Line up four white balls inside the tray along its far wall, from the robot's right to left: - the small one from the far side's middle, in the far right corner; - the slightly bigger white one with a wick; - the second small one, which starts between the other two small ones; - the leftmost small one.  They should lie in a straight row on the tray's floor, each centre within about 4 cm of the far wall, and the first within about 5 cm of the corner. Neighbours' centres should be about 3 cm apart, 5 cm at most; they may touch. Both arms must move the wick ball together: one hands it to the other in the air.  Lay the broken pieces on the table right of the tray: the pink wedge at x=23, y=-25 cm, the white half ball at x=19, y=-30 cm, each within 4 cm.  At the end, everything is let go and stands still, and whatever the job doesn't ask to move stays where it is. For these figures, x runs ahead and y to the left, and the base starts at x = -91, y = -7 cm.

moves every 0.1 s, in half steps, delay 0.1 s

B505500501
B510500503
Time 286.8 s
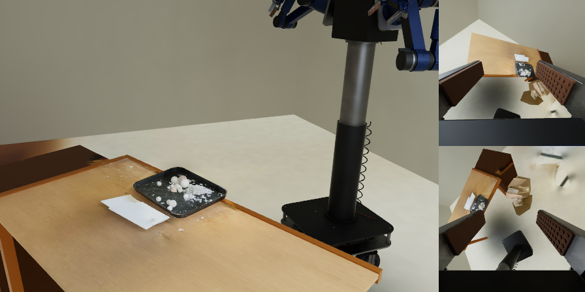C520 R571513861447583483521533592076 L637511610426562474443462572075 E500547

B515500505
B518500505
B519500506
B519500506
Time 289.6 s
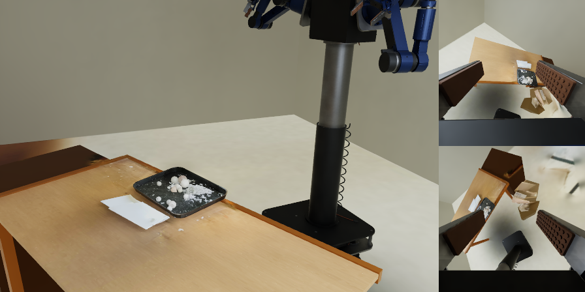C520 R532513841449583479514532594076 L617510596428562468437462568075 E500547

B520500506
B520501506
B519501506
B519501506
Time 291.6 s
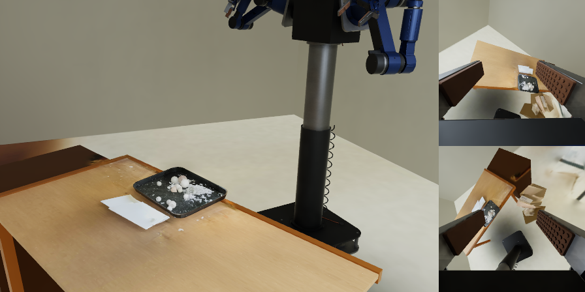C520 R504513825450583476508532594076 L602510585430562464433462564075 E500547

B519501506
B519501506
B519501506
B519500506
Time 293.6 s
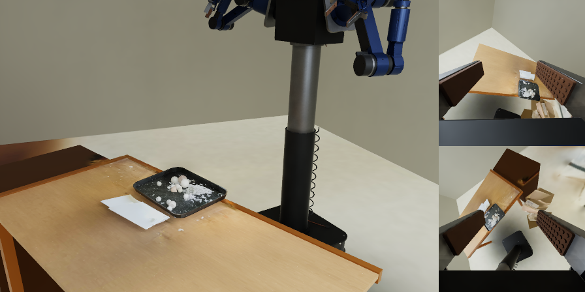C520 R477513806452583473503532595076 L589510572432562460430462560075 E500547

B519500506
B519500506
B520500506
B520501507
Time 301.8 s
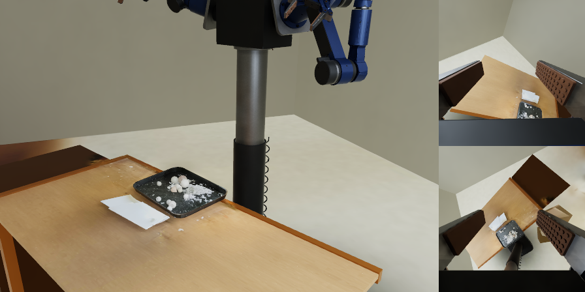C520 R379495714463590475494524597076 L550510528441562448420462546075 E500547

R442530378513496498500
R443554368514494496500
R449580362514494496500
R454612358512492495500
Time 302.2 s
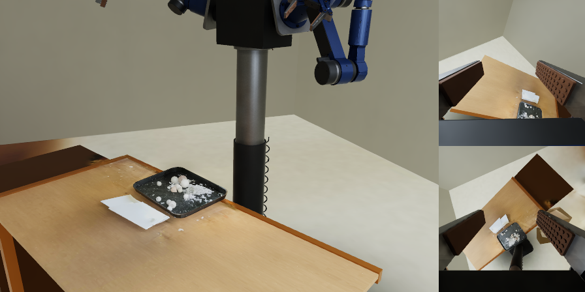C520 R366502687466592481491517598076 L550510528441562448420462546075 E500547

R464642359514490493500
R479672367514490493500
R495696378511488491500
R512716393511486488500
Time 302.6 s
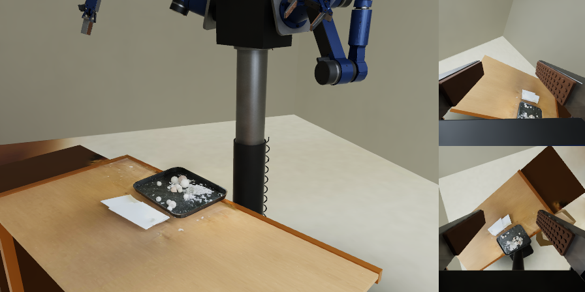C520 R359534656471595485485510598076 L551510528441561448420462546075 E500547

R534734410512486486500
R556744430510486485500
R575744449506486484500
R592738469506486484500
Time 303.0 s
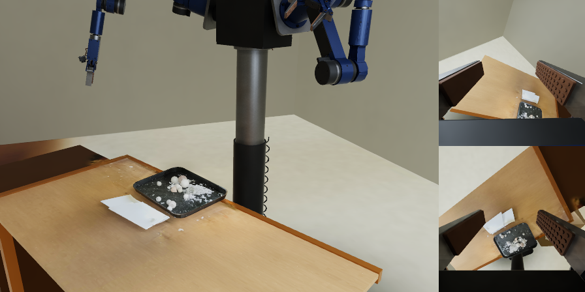C520 R367582636482598488475507597076 L551510528441561447420462545075 E500547

R605726486505488483500
R619710501503488481500
R624690514503490484500
R629668521503492484500
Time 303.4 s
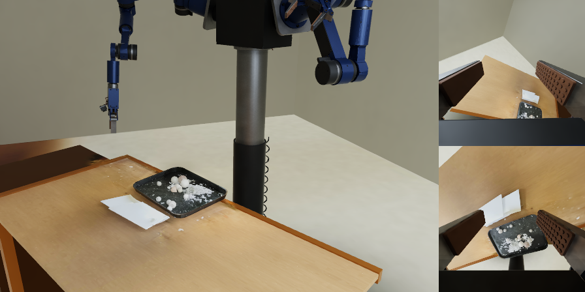C520 R389629633495599489467509594076 L551510528441561447419462545075 E500547

R622644525500492484500
R612620527499494486500
R601596528501496487500
R581572523501496490500
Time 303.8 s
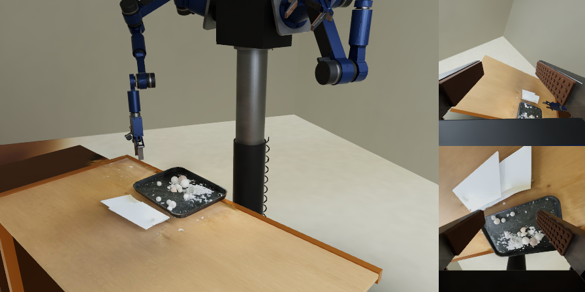C520 R413658637506599489464512592076 L551510528441561447419462545075 E500547

R559548518501498493500
R533526511
R513510503
hold
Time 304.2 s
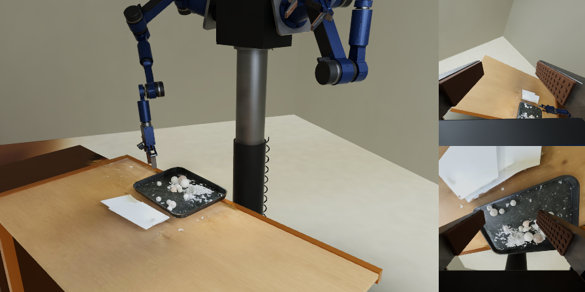C520 R424667640510599489463514592076 L551510528441561447419462545075 E500547

hold
hold
hold
R501512499501500501467
R504524498503500503467
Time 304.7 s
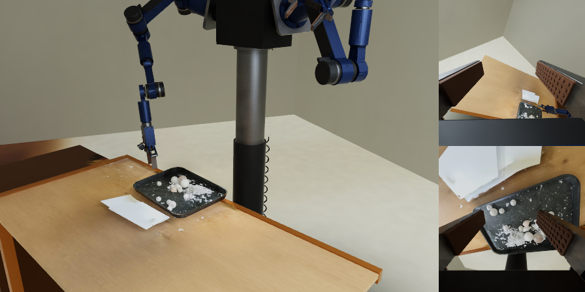C520 R424668640510599490463513592071 L551510528441561447419462545075 E500547

R510526498503500503477
R507526498
R505530497503500503500
R504530498
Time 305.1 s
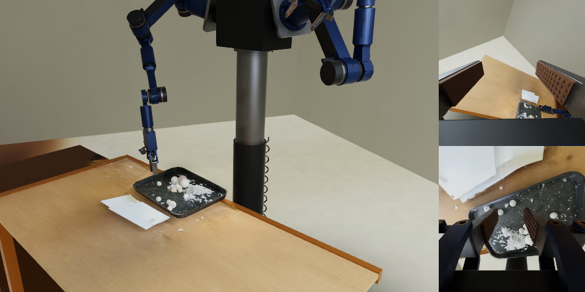C520 R425673640508599492463511592042 L551510528441562448419461545075 E500547

R505528497503500503500 L501504499
R504528498504500504500
R505530497
R505532497503500503500 L500504500
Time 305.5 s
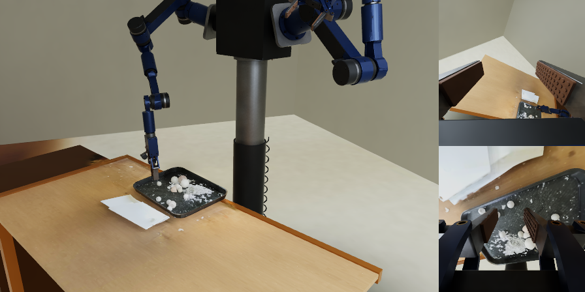C520 R426679640506600494464508593042 L551510527441562448419461545075 E500547

R504532498
R504530496503500503500
R504528498
R504526498503500503500
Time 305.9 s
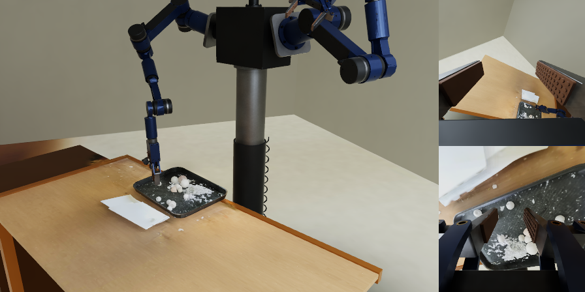C520 R427685640504600496464505593042 L551510527441562447419461545075 E500547

R501518499
R501518496
R501516499
R500518500501500501500 L500504500
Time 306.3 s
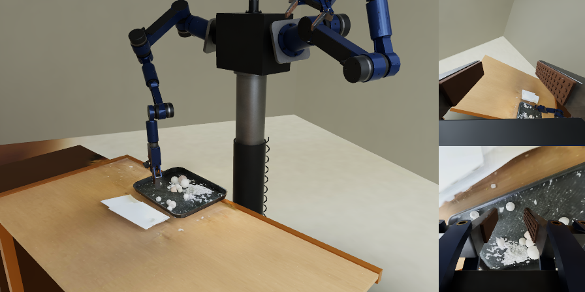C520 R427688639503600497463504593042 L551510527441562447419462545075 E500547

R501516501
R501518499 L500504500
R501514499501500501500
R501512501
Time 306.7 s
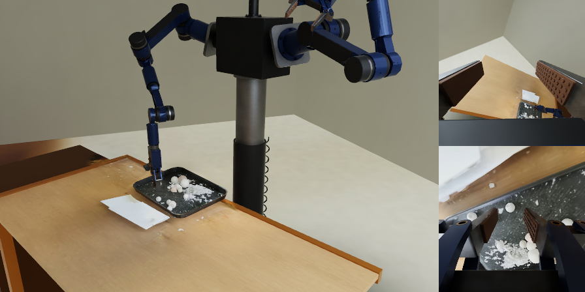C520 R428691639502600498464502593042 L551510527441562447419462545075 E500547

R501514499 L500504500
R501510499
R501510499
R501512501501500501500
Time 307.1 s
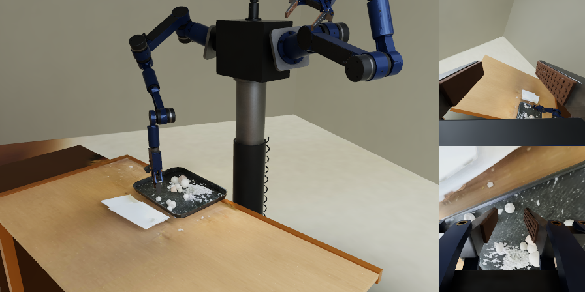C520 R428694639502600499463502593042 L551511527441562447419462545075 E500547

R500508500
R499508499
R500506500
R500506500
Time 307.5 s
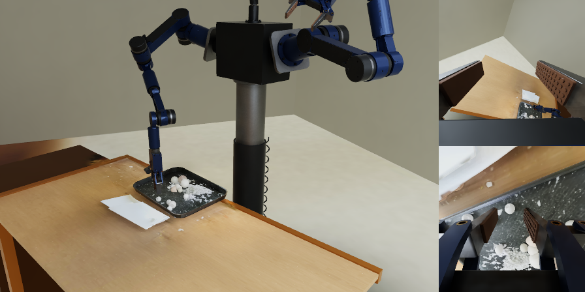C520 R428695639501600499463501593042 L551511527441562447419462545075 E500547

R500506500
R501506501501500501500
R500506500
R500508497
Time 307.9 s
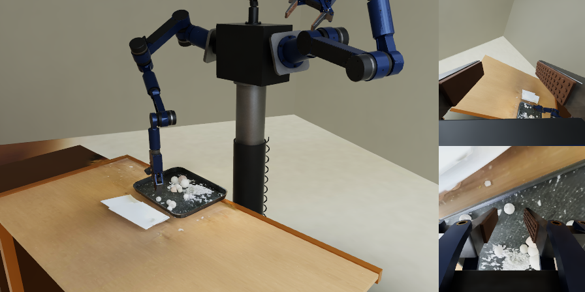C520 R428696639501600500464501593042 L551511527441562447419462545075 E500547

R500506500
R501506501
R501506499
R500508500
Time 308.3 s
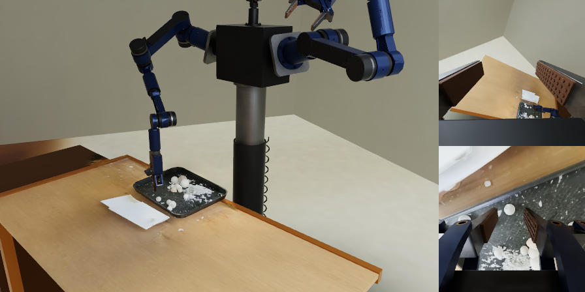C520 R428697639501600500463501593042 L551511527441562447419462545075 E500547

hold
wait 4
R500508500
R500514500
R501516499
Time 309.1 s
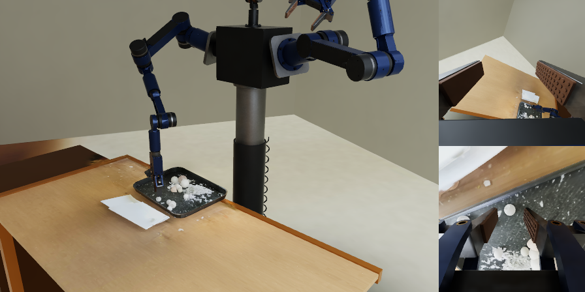C520 R428698639501600500463501593042 L551511527441562447419462545075 E500547

R501512499
R500514500
R501512501
R500512500
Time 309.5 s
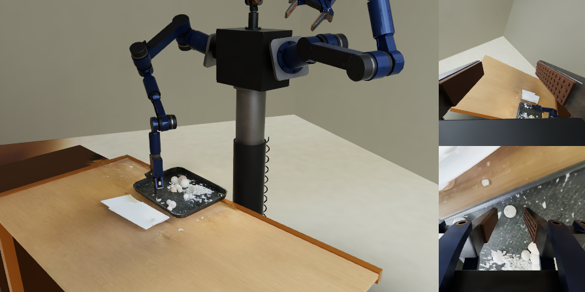C520 R428701639501600500463501593042 L551511527441562447419462545075 E500547

R500508500
R500508500
R500508497
R501506499
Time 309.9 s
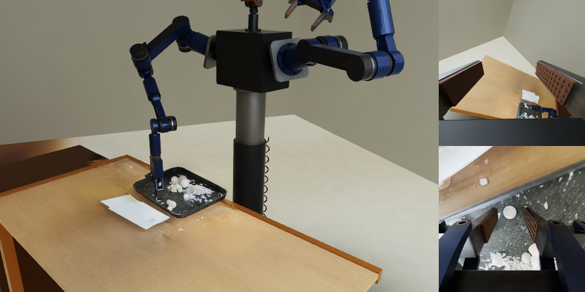C520 R428702639501600500463501593042 L551511527441562447419462545075 E500547

R500506500
R499508499
R500506500
R500506500
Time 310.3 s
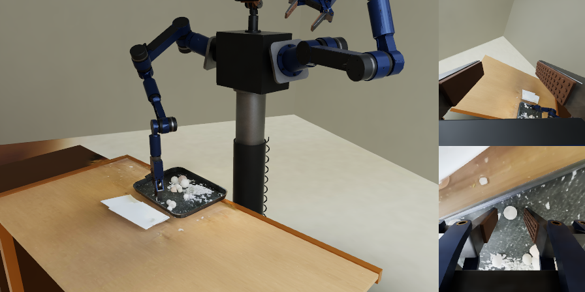C520 R428703639501600500463501593042 L551511527441562447419462545075 E500547

R499506499
R499508499
R500506500
R501506501
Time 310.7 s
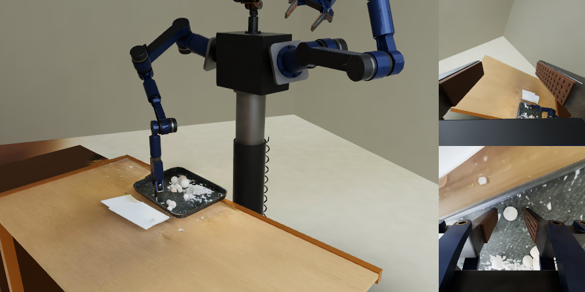C520 R429704639501600500463501593042 L551511527441562447419462545075 E500547

R501506499
R501506499
R500506500
hold
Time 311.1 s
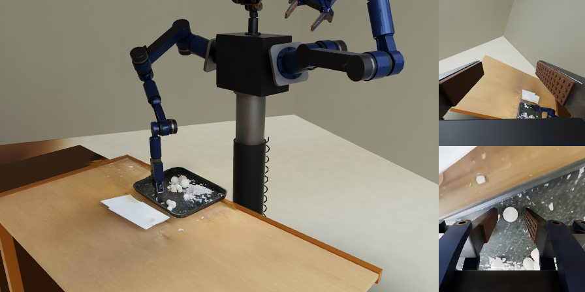C520 R429705639501600500463501593042 L551511527441562447419462545075 E500547

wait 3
R500500500500500500494
R500500500500500500494
R500502500500500500488
R499502499500500500488
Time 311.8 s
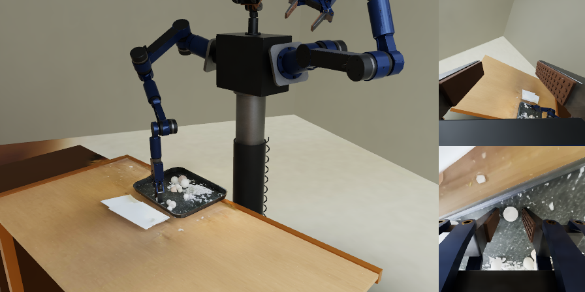C520 R429705639501600500463501593035 L551511527441562447419462545075 E500547

R500500500500500500488
R500500500500500500488
R500502500500500500488
R500502500500500500489
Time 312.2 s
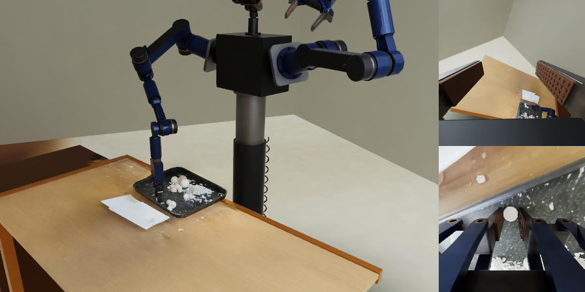C520 R429705639501600500463501593021 L551511527441562447419462545075 E500547

R500500500500500500494
R500500500500500500494
R500490500500500500494
R500478500500500500504
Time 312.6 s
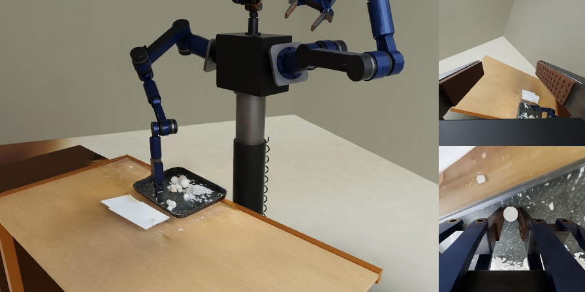C520 R429705639501600500463501593021 L551511527441562447419462545075 E500547

R499474499
R499472499
R499472499
R497474500
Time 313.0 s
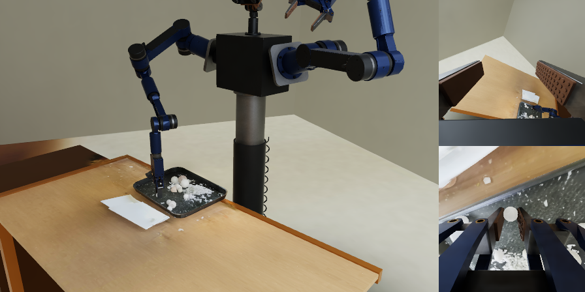C520 R429699638501600500463501593021 L551511527441562447419462545075 E500547

R497474500
R499480499
R499492499
hold
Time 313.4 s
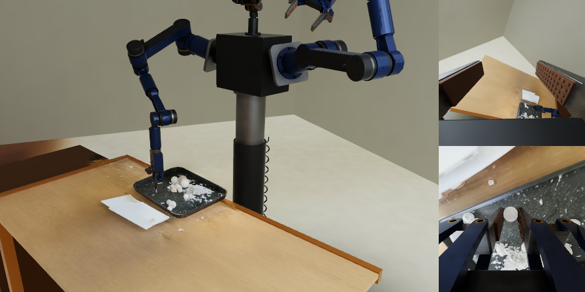C520 R429694638501600500463501593021 L551511527441562447419462545075 E500547

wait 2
R491502508500504500500
R466504529500512500500
R436506558500524500500
R416506583500532500500
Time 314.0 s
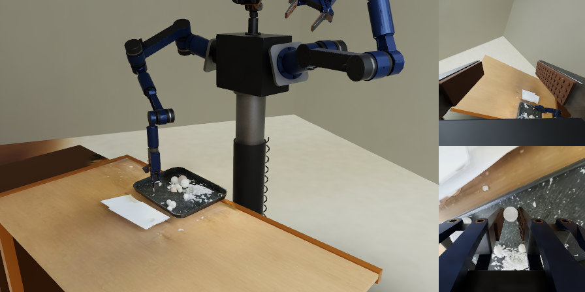C520 R424694642501600499470501595021 L551511527441562447419462545075 E500547

R408504600503534500500
R409500606501536501500
R427496601501534501500
R443494586501526501500
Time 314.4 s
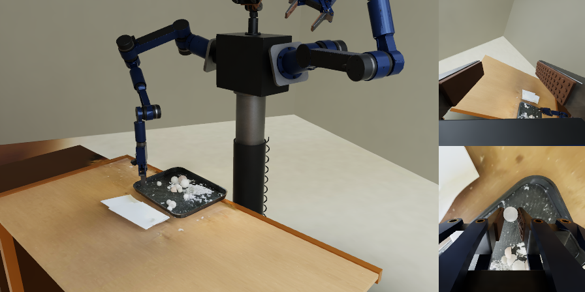C520 R407694663501600500496500600021 L551511527441562447419462545075 E500547

R466496550500516500500
R487498521
R496500504
hold
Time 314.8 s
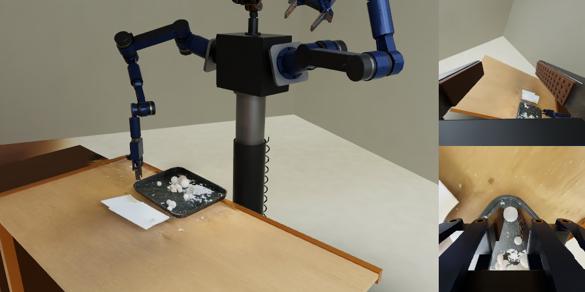C520 R400693672500600500506500600021 L551511527441562447419462545075 E500547

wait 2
R500510500
R500518500
R503518500
R503516500
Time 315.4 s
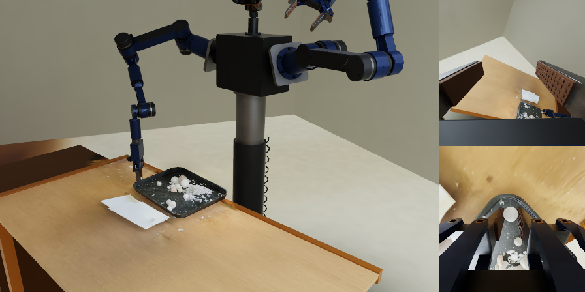C520 R401696672501600500506500600021 L551511527441562447419462545075 E500547

R503516500
R500514500
R500512500
R503512500
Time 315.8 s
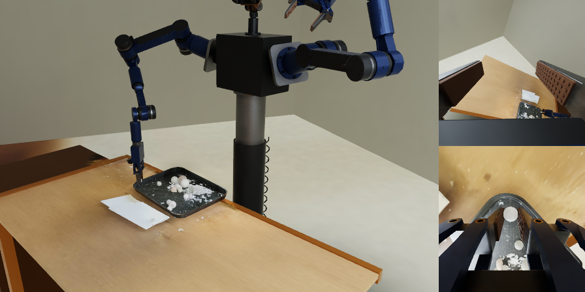C520 R401699672501600500506500600021 L551511527441562447419462545075 E500547

R503510500
R500508500
R500508500
R500508500
